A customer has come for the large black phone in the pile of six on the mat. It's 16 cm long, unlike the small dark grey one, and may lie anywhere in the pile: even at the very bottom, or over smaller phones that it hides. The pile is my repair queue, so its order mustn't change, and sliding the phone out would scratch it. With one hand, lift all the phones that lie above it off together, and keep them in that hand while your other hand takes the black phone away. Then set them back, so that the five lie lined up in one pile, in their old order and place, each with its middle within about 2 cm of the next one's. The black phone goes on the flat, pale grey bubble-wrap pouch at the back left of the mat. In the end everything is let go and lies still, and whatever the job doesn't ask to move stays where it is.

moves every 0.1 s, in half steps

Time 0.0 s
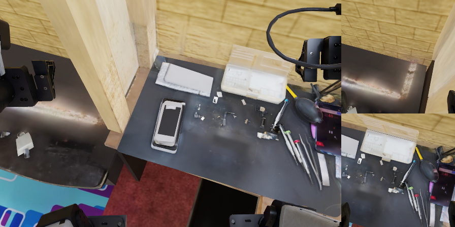C565 R572601320501590544600499500098 L434598320497556583600502502099

R492514497500502500500 L514510475494506500500
R483528491498504500500 L527520450488512503500
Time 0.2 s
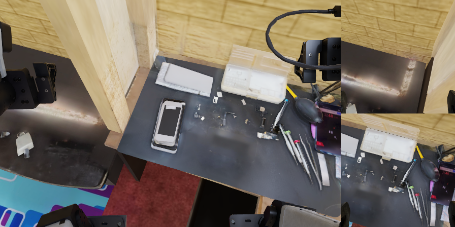C565 R571603319500591542600500500098 L435600318498559580600501502099

R477532487500506500500 L538522433486518503500
R477526485502508500500 L548516433488522507500
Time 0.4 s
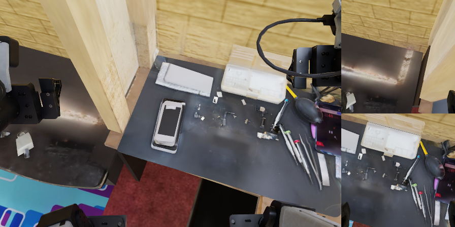C565 R569607318500591541600500500098 L438603312500564577600501499099

R479524485504510498500 L554520438486526507500
R479528487502510498500 L558522442486526507500
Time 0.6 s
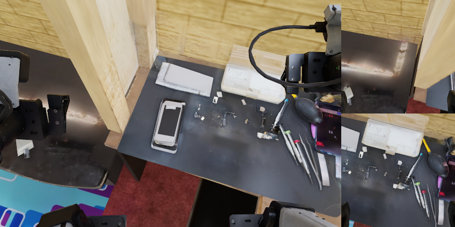C565 R567610317501592540600500499098 L443604306505567574600502492099

R479530487502512498500 L559526446484524507500
R481530487502512500500 L559528450483520509500
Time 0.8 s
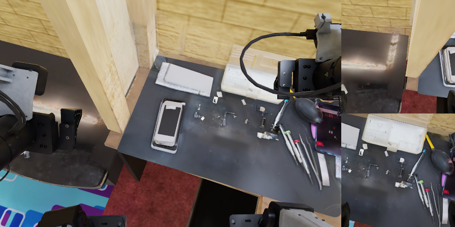C565 R565613316501592539600500497098 L449607301511571569598503482099

R481528487502512500500 L555530452481516509500
R481528487504512500500 L554532460479508509500
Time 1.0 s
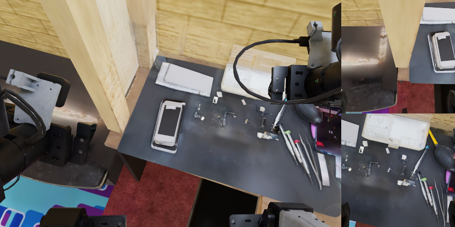C565 R563617315502592538600500495098 L456610296515576563596504472099

R479528489504512498500 L552534469479502509500
R481528489502512498500 L551534477479496509500
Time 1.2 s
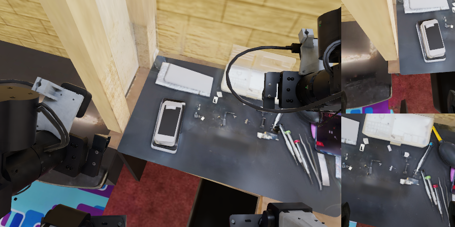C565 R560620314503593538600500494098 L462613292518580557593504464099

R481528489502512498500 L550538493477490510500
R483530489504514498500 L554540502477486510500
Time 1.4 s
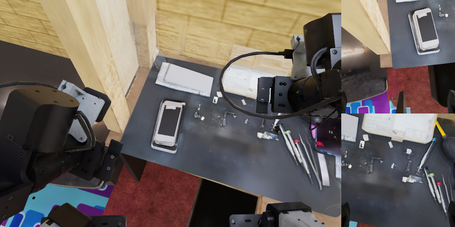C565 R558623313504593536600499493098 L468617291516585550592505462099

R481530489504514500500 L557538508479488509500
R483528489504514500500 L559536516478488507500
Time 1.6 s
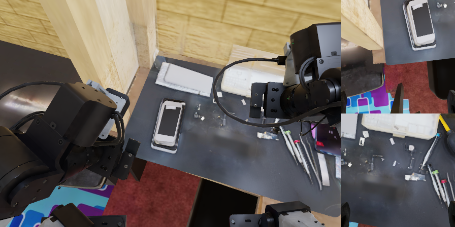C565 R557626312504593536600499491098 L472620291514589544592505461099

R483528491504514500500 L562532524480490507500
R481528491504512500500 L566528530482492505500
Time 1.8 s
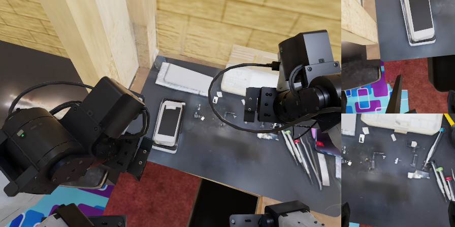C565 R554630310505594535599499489098 L477627293507594534592507462099

R481528491504512500500 L569522540484494501500
R481530491504512500500 L569518546486494499500
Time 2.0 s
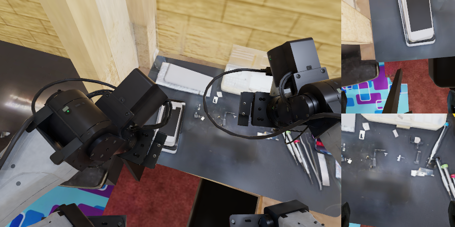C565 R552633309505594534599499488098 L482631296503596528593508463099

R481530491504514498500 L571516547486494497500
R481530491504514498500 L568522552484494495500
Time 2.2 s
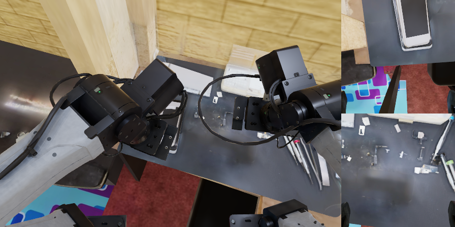C565 R550637308506594533599498486098 L486634299500597523593509464099

R484530493504514500500 L564526556484492495500
R484530493504514500500 L560526560484492495500
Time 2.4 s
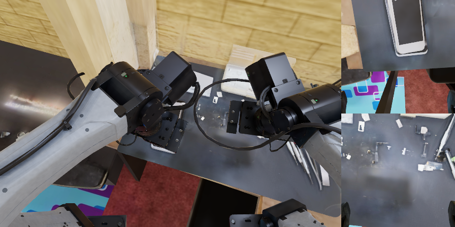C565 R548640307507594532599498484098 L491638303498599517593508464099

R484530493504512500500 L551530567484488495500
R482530493504512500500 L545530571484486493500
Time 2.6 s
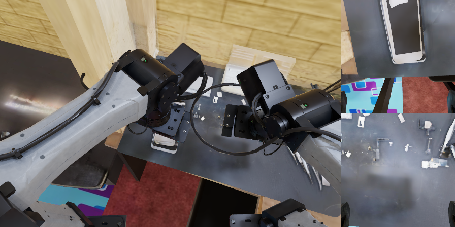C565 R547643306508595532598498483098 L494643308496599511594507466099

R484528495504512500500 L539530568486486493500
R488520499504512500500 L531516550491490493500
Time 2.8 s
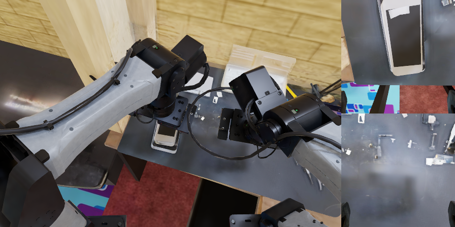C565 R545645305508595532598498481098 L495647312495600506595507469099

R496510502504510498500 L525512544493492492500
R500502504504506498500 L521508545495492490500
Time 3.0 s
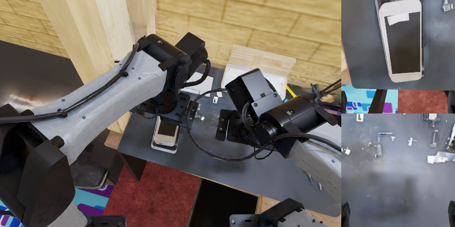C565 R545646304508595531598498479098 L497648315495600504595506471099

R502498506506504498500 L517510545495490492500
R502498506506502498500 L517510539496492494500
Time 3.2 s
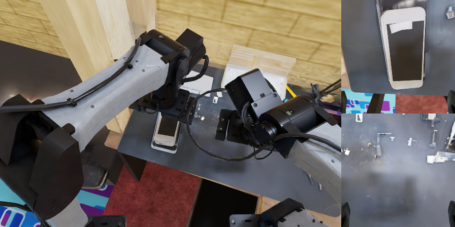C565 R545646304509595531598498478098 L497650317495600501596506473099

R500498506 L518504535498494494500
R500498506 L516500531499494492500
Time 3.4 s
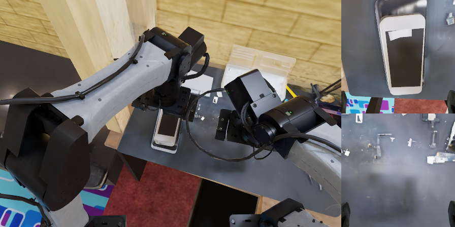C565 R545646305509594532598498478098 L497652319495600500596505474099

R500498504 L512500527500494494500
L512500527500496494500
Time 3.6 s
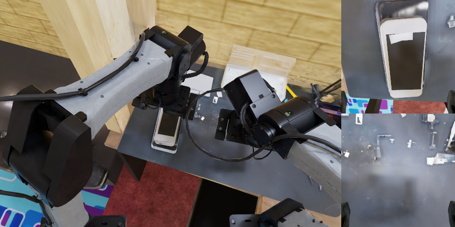C565 R545646305510594533597498478098 L497652320495600499597505474099

L514500527500496494500
L512500527498496494500
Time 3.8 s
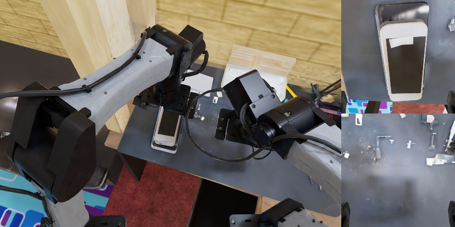C565 R545646305510594533597497478098 L498654321495600498597504475099

L512496523500496494500
L511494519502496494500
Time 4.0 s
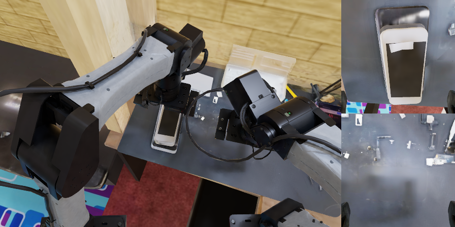C565 R545646305510594533597497478098 L498654322495600497597504476099

L511490515502498494500
L509490513
L511490515502498494500
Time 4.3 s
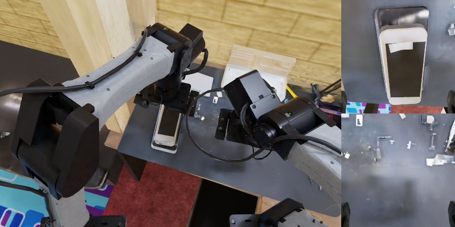C565 R545646305510594534597497478098 L498654322496600497597504476099

L509490515502498494500
L507494512
